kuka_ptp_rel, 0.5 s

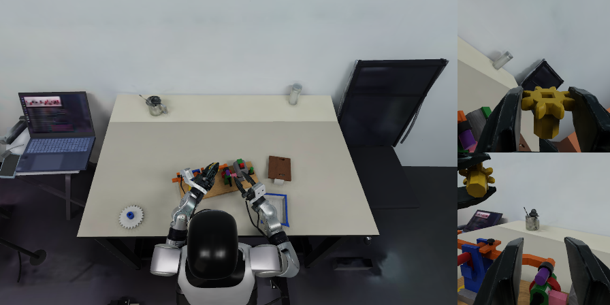R joints -13 -30 16 -3 37 -13 19, 337 -83 167, 77 60 23, 62 -79 0, 33. L joints -23 4 -6 -24 -67 26 13, 350 13 224, 83 -51 20, -46 -45 76, 35. Camera -180 -18 1068, 57 -2 -82, 0 -100 2

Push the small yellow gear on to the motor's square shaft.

R: PTP_REL {A1 -2.61, A2 5.61, A3 2.38, A4 5.13, A5 -1.29, A6 -9.45, A7 6.99}
R: GRIP(33.6)
L: GRIP(0.0)
